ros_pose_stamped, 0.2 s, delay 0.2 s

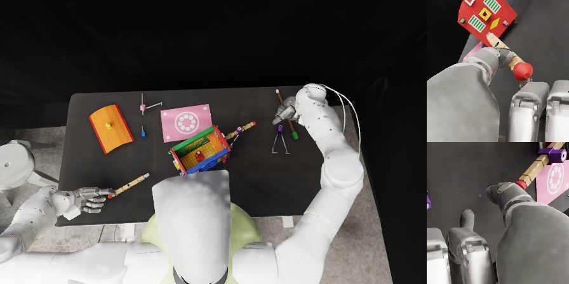R 530 -309 113, -40 48 -78, -65 45 61, 28, tips -42 -74 200, -38 -108 198, -20 -74 103, 1 -77 96, 20 -84 87. L 259 341 82, -3 -100 -1, 0 1 -100, 13, tips -41 82 195, -40 103 195, -20 74 102, 0 76 96, 18 82 86. Camera 58 -20 1217, 33 -2 -94, -3 -100 1
right_pose: {position: {x: 0.5302, y: -0.3090, z: 0.1125}, orientation: {x: 0.412, y: -0.849, z: -0.321, w: 0.080}}
right_gripper: {position: 0.0282}
right_thumb: {thumb_x: -0.0415, thumb_y: -0.0740, thumb_z: 0.1996}
right_index: {index_x: -0.0378, index_y: -0.1081, index_z: 0.1978}
right_middle: {middle_x: -0.0198, middle_y: -0.0743, middle_z: 0.1027}
right_ring: {ring_x: 0.0009, ring_y: -0.0771, ring_z: 0.0963}
right_little: {little_x: 0.0202, little_y: -0.0841, little_z: 0.0868}
left_pose: {position: {x: 0.2590, y: 0.3406, z: 0.0817}, orientation: {x: -0.010, y: -0.710, z: 0.704, w: 0.009}}
left_gripper: {position: 0.0128}
left_thumb: {thumb_x: -0.0413, thumb_y: 0.0819, thumb_z: 0.1951}
left_index: {index_x: -0.0401, index_y: 0.1031, index_z: 0.1954}
left_middle: {middle_x: -0.0197, middle_y: 0.0738, middle_z: 0.1016}
left_ring: {ring_x: 0.0002, ring_y: 0.0757, ring_z: 0.0963}
left_little: {little_x: 0.0176, little_y: 0.0818, little_z: 0.0861}

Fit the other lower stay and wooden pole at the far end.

right_pose: {position: {x: 0.5364, y: -0.3209, z: 0.0979}, orientation: {x: 0.424, y: -0.861, z: -0.259, w: 0.112}}
right_gripper: {position: 0.0302}
right_thumb: {thumb_x: -0.0414, thumb_y: -0.0744, thumb_z: 0.1995}
right_index: {index_x: -0.0378, index_y: -0.1078, index_z: 0.1977}
right_middle: {middle_x: -0.0197, middle_y: -0.0741, middle_z: 0.1028}
left_pose: {position: {x: 0.2591, y: 0.3407, z: 0.0817}, orientation: {x: -0.010, y: -0.711, z: 0.704, w: 0.008}}
left_gripper: {position: 0.0000}
left_thumb: {thumb_x: -0.0414, thumb_y: 0.0819, thumb_z: 0.1952}
left_middle: {middle_x: -0.0196, middle_y: 0.0737, middle_z: 0.1016}
